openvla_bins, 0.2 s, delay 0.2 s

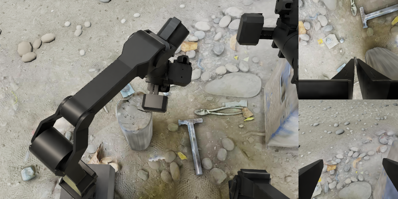R 283 -183 603, 6 -61 79, 100 5 -3, 86. L 39 -45 755, 20 23 95, -15 97 -20, 2. Camera 881, -1 -36 -93

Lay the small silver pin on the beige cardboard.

128 128 128 128 128 128 255 136 119 171 122 119 87 6
